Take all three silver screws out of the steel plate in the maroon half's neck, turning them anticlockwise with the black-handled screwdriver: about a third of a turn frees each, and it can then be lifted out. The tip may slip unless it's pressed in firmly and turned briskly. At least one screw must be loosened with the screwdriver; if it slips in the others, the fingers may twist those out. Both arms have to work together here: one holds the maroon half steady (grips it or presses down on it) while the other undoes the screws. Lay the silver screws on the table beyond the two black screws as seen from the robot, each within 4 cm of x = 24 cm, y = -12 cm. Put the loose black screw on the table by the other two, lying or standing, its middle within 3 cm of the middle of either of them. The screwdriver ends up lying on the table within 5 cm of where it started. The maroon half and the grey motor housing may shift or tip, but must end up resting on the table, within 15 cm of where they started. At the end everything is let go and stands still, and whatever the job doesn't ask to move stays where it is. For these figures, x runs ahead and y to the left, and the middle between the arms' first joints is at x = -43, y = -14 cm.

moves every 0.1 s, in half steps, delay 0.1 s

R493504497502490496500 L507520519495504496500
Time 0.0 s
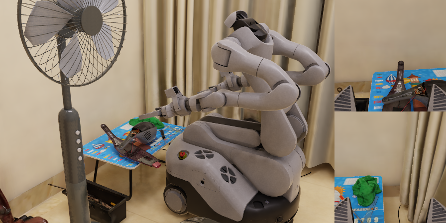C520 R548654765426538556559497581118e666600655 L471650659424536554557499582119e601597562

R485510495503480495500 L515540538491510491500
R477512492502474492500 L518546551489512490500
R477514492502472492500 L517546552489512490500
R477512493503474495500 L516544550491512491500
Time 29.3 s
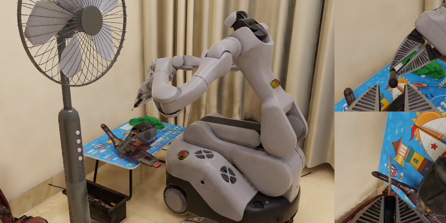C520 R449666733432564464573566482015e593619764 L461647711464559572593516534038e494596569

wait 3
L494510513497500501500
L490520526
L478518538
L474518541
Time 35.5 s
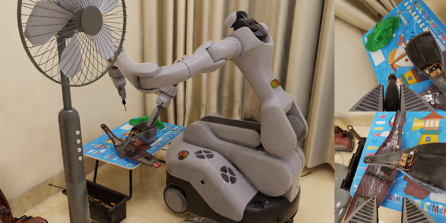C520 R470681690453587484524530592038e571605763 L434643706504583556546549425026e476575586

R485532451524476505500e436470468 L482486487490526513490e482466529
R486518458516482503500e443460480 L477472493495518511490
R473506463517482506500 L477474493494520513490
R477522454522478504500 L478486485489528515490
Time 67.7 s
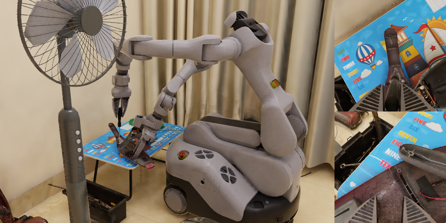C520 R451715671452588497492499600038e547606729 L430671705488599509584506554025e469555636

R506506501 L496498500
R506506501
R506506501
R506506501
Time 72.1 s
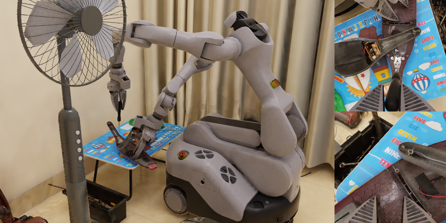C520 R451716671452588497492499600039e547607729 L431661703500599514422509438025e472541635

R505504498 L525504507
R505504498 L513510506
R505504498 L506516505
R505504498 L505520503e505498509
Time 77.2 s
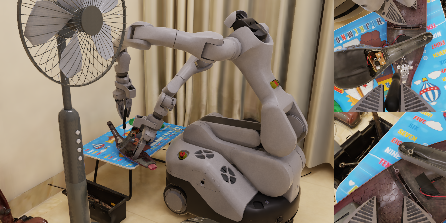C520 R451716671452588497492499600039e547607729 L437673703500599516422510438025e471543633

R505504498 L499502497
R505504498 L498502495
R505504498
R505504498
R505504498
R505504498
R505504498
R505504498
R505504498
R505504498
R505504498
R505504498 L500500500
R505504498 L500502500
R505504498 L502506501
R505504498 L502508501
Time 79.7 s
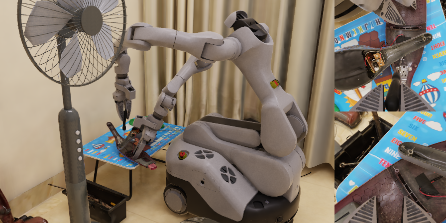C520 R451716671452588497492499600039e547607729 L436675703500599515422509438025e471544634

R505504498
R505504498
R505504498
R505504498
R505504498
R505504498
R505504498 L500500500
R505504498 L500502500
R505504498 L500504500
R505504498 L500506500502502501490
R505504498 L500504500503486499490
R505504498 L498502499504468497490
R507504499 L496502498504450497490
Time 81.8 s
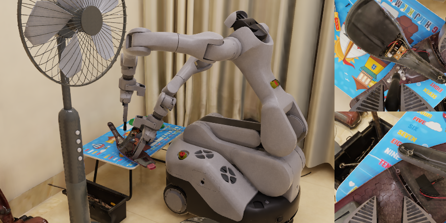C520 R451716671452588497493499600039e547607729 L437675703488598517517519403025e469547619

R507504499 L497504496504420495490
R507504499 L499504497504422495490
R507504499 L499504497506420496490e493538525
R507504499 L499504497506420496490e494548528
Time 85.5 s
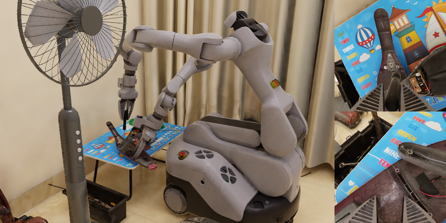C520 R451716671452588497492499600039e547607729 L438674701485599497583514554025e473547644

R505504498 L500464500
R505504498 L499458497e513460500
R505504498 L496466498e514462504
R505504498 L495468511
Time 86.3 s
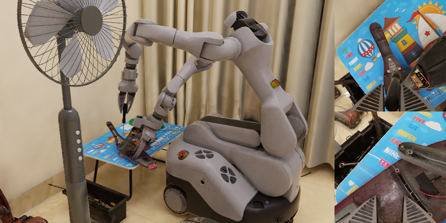C520 R451716671452588497492499600039e547607729 L437665703482598501594517530025e474540641

R504504497 L503494493487644509490e513434449
R504504497 L507484499484664510490e517424440
R505504498 L520480496481680509490e516430432
R505504498 L534484483473692510490e512440426
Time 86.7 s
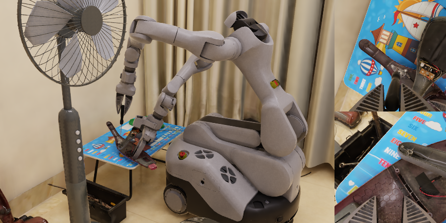C520 R451716671452588497492499600039e547607729 L432666706477597513594525475025e474535634

R505504498 L547490467468700512490e509456425
R505504498 L552498449465700514490e504472431
R505504498 L549504437464698516490e499488446
R505504498 L539508430466684517490e496502467
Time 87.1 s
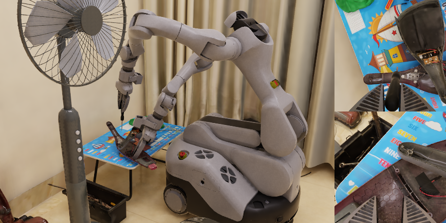C520 R451716671452588497492499600039e547607729 L433664711483596523552529420025e475531628

R505504498 L527512424469640514490e496506480
R505504498 L517516422469638514490
R505504498 L510512441474636512490
R505504498 L493500455484592506490
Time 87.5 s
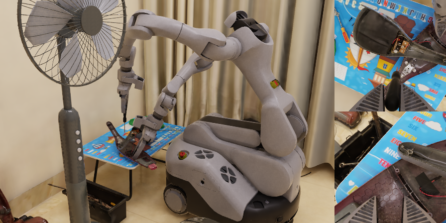C520 R451716671452588497492499600039e547607729 L436664706491597522475519405025e474532626

R505504498 L482492454490548502490e493516497
R505504498 L469486468497512501490e490512478
R505504498 L464488479503498499490
R505504498 L470490484
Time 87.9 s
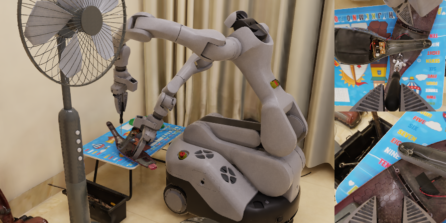C520 R451716671452588497492499600039e547607729 L432663699495598519447514416025e473534627

R505504498 L484502492
R505504498 L492514498502500501490
R505504498 L494518499
R505504498 L496510500
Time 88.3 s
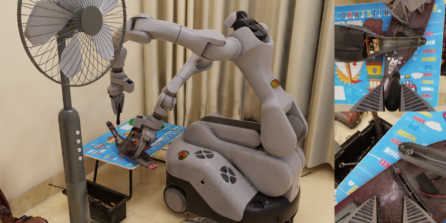C520 R451716671452588497492499600039e547607729 L429664698495598520447514416025e473535626

R505504498 L496506500
R505504498 L495506502
R505504498 L496508503
R505504498 L496508503
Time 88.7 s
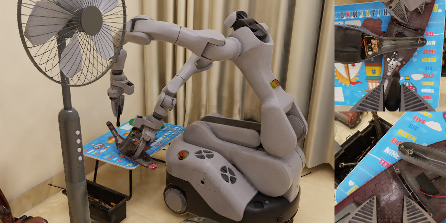C520 R451716671452588497492499600039e547607729 L428667697495598520448514416025e472537626

R505504498 L496508503
R505504498 L496506503
R505504498 L496502503
R505504498 L496498503
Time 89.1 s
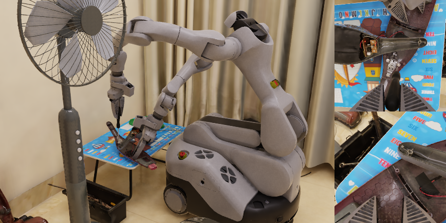C520 R451716671452588497492499600039e547607729 L428669697495598520448514416025e472538626

R505504498 L496496503
R505504498 L496496503
R505504498 L496496503
R505504498
R505504498
R505504498
R505504498
R505504498
R505504498
R505504498
R505504498
R505504498 L504508497
R505504498 L504514495502500501490
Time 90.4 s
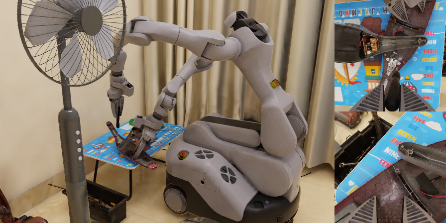C520 R451716671452588497492499600039e547607729 L428668698495598520447514416025e472538626

R505504498 L505518494
R505504498 L503512493
R505504498 L503514493500498500490
R505504498 L503516493
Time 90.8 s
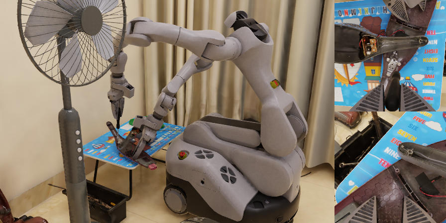C520 R451716671452588497492499600039e547607729 L428670698494597522447515416025e472538625

R505504498 L502518490
R505504498 L502514492
R505504498 L503514495
R505504498 L502514496
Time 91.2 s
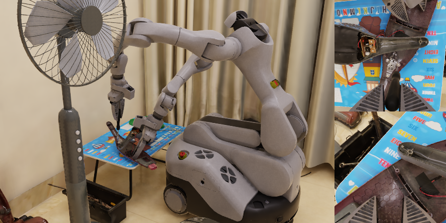C520 R451716671452588497492499600039e547607729 L428671697494597522448515416025e471539624

R505504498 L503512495
R505504498 L500508496
R505504498 L502506496
R505504498 L502506496
R505504498 L503506495
R505504498 L503506495
R505504498 L502504496
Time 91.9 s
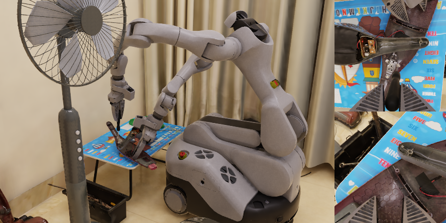C520 R451716671452588497492499600039e547607729 L429673697494597522448515416025e471539624

R505504498
R505504498
R505504498
R505504498
R505504498
R505504498
R505504498
R505504498 L500502500
R505504498
R505504498 L499504502
R505504498 L497504501
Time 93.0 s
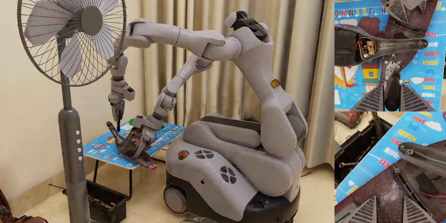C520 R451716671452588497492499600039e547607729 L429673696494598521448515416025e471540624

R505504498 L497504501
R505504498 L499504502
R505504498 L499504502
R505504498 L499504502
R505504498
R505504498
R505504498
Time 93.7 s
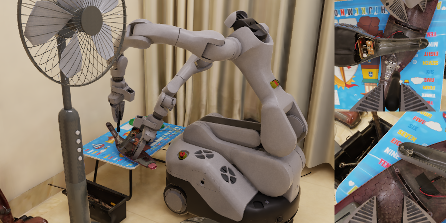C520 R451716671452588497492499600039e547607729 L428674697494598521448515416025e471540625

R505504498
R505504498
R505504498
R505504498
R505504498
R505504498
R505504498
R505504498
R505504498
R505504498 L498500499
R505504498 L497500501
R505504498 L498500499
R505504498 L497500496
R505504498 L498500499
R505504498 L500500500
R505504498 L502500501
R505504498 L501500503
R505504498
R505504498 L500500500
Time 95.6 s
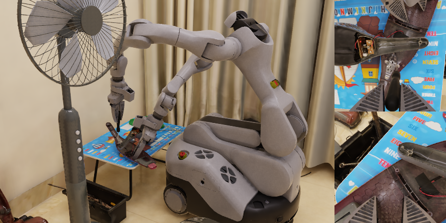C520 R451716671452588497492499600039e547607729 L428674697494598521448515416025e471540625

R505504498 L499500497
R505504498
R505504498
R505504498 L500500500
R505504498
R505504498
R505504498
R505504498
R505504498
R505504498
R505504498
R505504498
R505504498
R505504498
R505504498
R505504498
R505504498
R505504498 L500498500
R505504498 L500496500
R505504498 L501494498
R505504498 L501492498
R505504498 L500494500
R505504498 L499496502
R505504498
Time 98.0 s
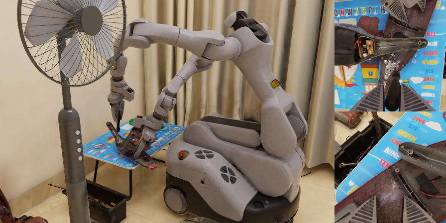C520 R451716671452588497492499600039e547607729 L428673697494598521448515416025e471540625

R505504498
R505504498
R505504498
R505504498
R505504498
R505504498
R505504498
R505504498
R505504498
R505504498
R505504498
R505504498
R505504498 L499500502
R505504498
R505504498
R505504498 L502502501
R505504498
R505504498
R505504498
R505504498
R505504498
R505504498
R505504498
R505504498
R505504498
R505504498
R505504498
R505504498
R505504498
R505504498
R505504498 L501500503
R505504498
R505504498 L499502502
R505504498 L498504499
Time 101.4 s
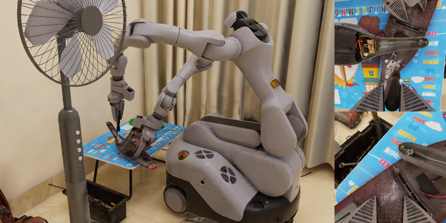C520 R451716671452588497492499600039e547607729 L428674697494598521448515416025e471540625

R505504498 L498504499
R505504498 L500502500
R505504498 L501502503
R505504498 L499502502
R505504498 L498502499
R505504498
R505504498 L497502496
R505504498 L500502496
R505504498 L502502496
R505504498
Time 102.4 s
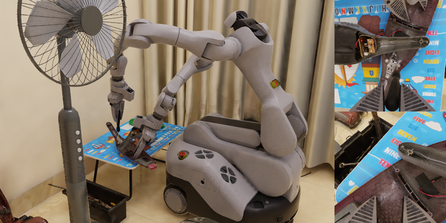C520 R451716671452588497492499600039e547607729 L428674697494597522448515416025e471540626

R505504498 L501502498
R505504498
R505504498 L499502497
R505504498 L499502497
R505504498 L499504497
R505504498 L499504497
R505504498
R505504498
R505504498
R505504498
R505504498
R505504498
R505504498
R505504498
R505504498
R505504498
R505504498
R505504498
R505504498
R505504498 L499500497
R505504498
R505504498 L500502496
R505504498 L500502496
R505504498 L498500495
R505504498 L498500495
R505504498 L498502495
R505504498 L498502495
R505504498 L496500494
R505504498 L496500494
R505504498 L496502494
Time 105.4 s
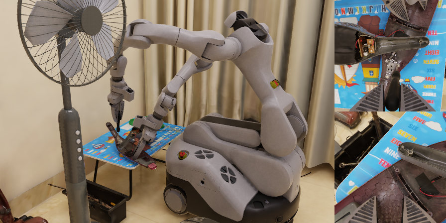C520 R451716671452588497492499600039e547607729 L428674697494597522448516416025e471540625

R505504498 L498502495
R505504498 L499502497
R505504498
R505504498
R505504498
R505504498
R505504498
R505504498
R505504498
R505504498
R505504498
R505504498
R505504498
R505504498
R505504498
R505504498
R505504498
R505504498
R505504498
R505504498 L499500497
R505504498
R505504498
R505504498 L497500496
R505504498 L497500496
R505504498 L497500496
R505504498
R505504498 L498500499
R505504498
R505504498 L500500500
R505504498
R505504498 L500502500
R505504498
R505504498
R505504498
R505504498
R505504498
R505504498
R505504498
R505504498
R505504498
R505504498
R505504498
R505504498
R505504498
R505504498
R505504498 L499500497
R505504498 L499500497501520503490
R505504498 L500502500500540504490
R505504498 L502500501497546505490
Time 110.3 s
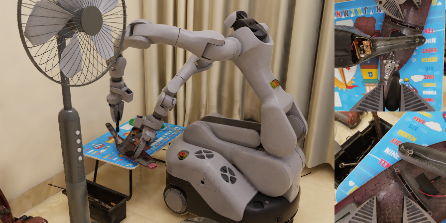C520 R451715671452588497492499600039e547607729 L427674696495597522436514424025e471541626

R505504498 L507500503496548503490
R505504498 L506500505498508499490
R504504497 L507496510503468495490
R504504497 L502494510506452496490e495508464
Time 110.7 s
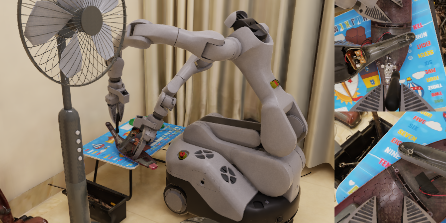C520 R451716671452588497492499600039e547607729 L427675695496598520428512431025e471541628

R505504498 L500494509506452496490e494508460
R505504498 L500494509507452494490
R505504498 L500496509507452494490
R505504498 L500494509503490499490
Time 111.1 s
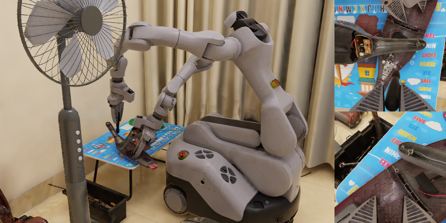C520 R451716671452588497492499600039e547607729 L427675695492598520456515412025e470542622

R505504498 L499492511501530503490
R505504498 L502492510500548504490
R505504498 L508494511499548502490
R505504498 L507496510501508498490
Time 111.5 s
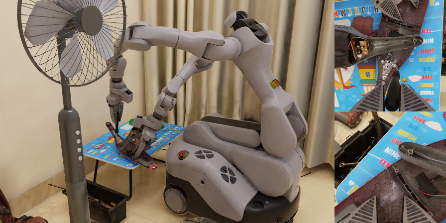C520 R451716671452588497492499600039e547607729 L427675695494598521437513424025e470543622

R505504498 L507496510503468495490e496510476
R505504498 L503496508504462495490e495510469
R505504498 L501498507505472498490
R505504498 L500496509503486499490
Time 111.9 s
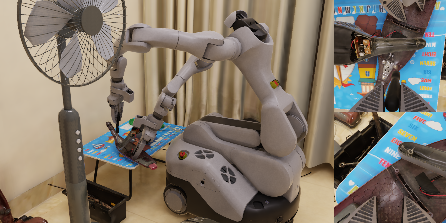C520 R451716671452588497492499600039e547607729 L427675695493598521454515413025e470544621

R505504498 L500494509
R505504498 L500492509
R505504498 L503494508
R505504498 L503494508
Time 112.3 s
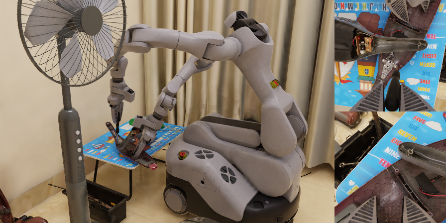C520 R451716671452588497492499600039e547607729 L427675695492598521456515412025e470544620

R505504498 L501494507
R505504498 L502496505
R504504497 L502496505
R504504497 L502496505
R505504498 L502498505
R505504498 L501498503
R505504498
R505504498
R505504498
R505504498
R505504498
R505504498
R505504498
R505504498
R505504498 L500494500
R505504498 L501488498
R505504498 L501486498
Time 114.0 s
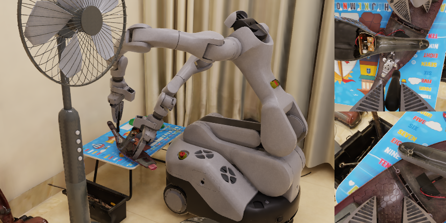C520 R451716671452588497492499600039e547607729 L428674696493597521455516412025e470543620

R505504498 L499486497
R505504498 L497490501501504503490
R505504498 L496496500500510504490
R505504498 L496498503501514507490
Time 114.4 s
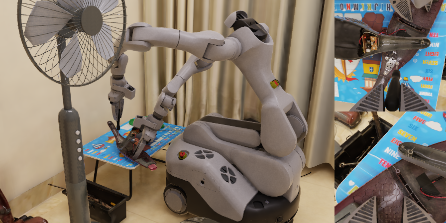C520 R451716671452588497492499600039e547607729 L428671697492597523453516414025e470542619

R505504498 L496498503501514507490
R505504498 L497498501501508503490
R505504498 L497500496
R505504498 L494502495
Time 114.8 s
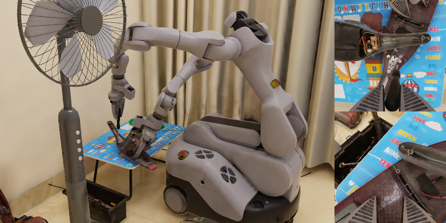C520 R451716671452588497492499600039e547607729 L428670698492597525447517417025e470542618

R505504498 L496504494
R505504498 L496504494
R505504498 L496504494
R505504498 L497504496
R505504498 L497504496
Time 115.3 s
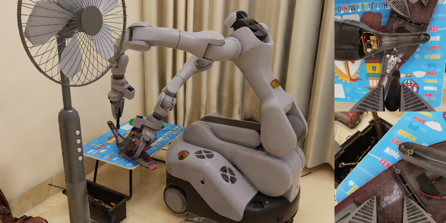C520 R451716671452588497492499600039e547607729 L428670698491597525447516417025e470542618

R505504498 L497502496
R505504498
R505504498
R505504498
R505504498
R505504498 L504502495
R505504498 L508504493
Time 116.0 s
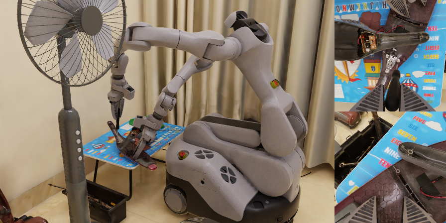C520 R451716671452588497492499600039e547607729 L428671698491597524447516417025e470542618

R505504498 L505504494
R505504498 L503502495
R505504498 L503504495
R505504498 L502504496
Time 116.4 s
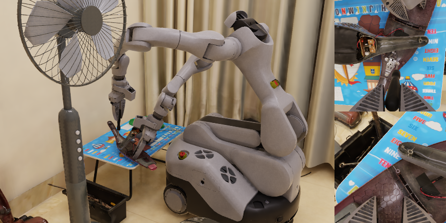C520 R451716671452588497492499600039e547607729 L429672697492597524447516417025e470542617

R505504498 L498504499
R505504498 L497504501
R505504498 L499506502
R505504498 L499504502
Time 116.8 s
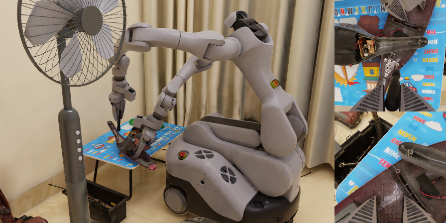C520 R451716671452588497492499600039e547607729 L429672696491597524447516417025e470542617

R505504498
R505504498
R505504498
R505504498
R505504498
R505504498
R505504498
R505504498
R505504498
R505504498
R505504498
R505504498
R505504498
R505504498 L499500502
R505504498
R505504498 L499502502
R505504498
